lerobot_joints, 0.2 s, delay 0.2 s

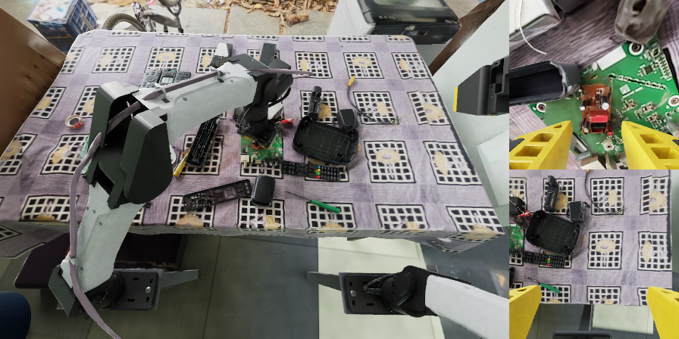R joints -14 77 97 -83 -6 -12, 275 -358 308, 46 0 -89, 0 -100 0, 94. L joints -40 142 124 -66 -1 -10, 386 -10 26, 9 -4 -100, -50 -87 -1, 42. Camera 54 -5 542, 42 0 -91, 2 -100 0
{"right_j1.pos": -13.5, "right_j2.pos": 77.3, "right_j3.pos": 97.0, "right_j4.pos": -83.4, "right_j5.pos": -5.8, "right_j6.pos": -11.6, "right_grip.pos": 100, "left_j1.pos": -40.2, "left_j2.pos": 142.3, "left_j3.pos": 123.6, "left_j4.pos": -66.2, "left_j5.pos": -1.0, "left_j6.pos": -10.3, "left_grip.pos": 45}

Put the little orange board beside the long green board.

{"right_j1.pos": -13.5, "right_j2.pos": 77.3, "right_j3.pos": 97.0, "right_j4.pos": -83.4, "right_j5.pos": -5.8, "right_j6.pos": -11.6, "right_grip.pos": 100, "left_j1.pos": -39.9, "left_j2.pos": 140.4, "left_j3.pos": 119.8, "left_j4.pos": -62.3, "left_j5.pos": -1.1, "left_j6.pos": -9.5, "left_grip.pos": 43}
